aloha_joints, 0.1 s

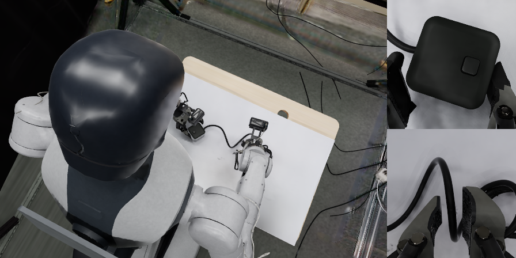R joints -104 -66 89 -112 -70 1 54, 349 -282 89, 54 9 -84, 16 -99 0, 18. L joints 46 -71 -11 -61 81 -43 8, 301 -36 38, -16 -75 -64, -98 21 0, 69. Camera -7 -178 1291, 24 11 -96, 44 -90 0
[0.803, -1.234, -0.195, -1.057, 1.420, -0.751, 0.147, 0.58, -1.817, -1.152, 1.553, -1.954, -1.215, 0.025, 0.941, 0.15]

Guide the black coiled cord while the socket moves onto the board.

[0.803, -1.234, -0.195, -1.057, 1.420, -0.751, 0.147, 0.42, -1.809, -1.160, 1.544, -1.936, -1.220, 0.025, 0.923, 0.00]
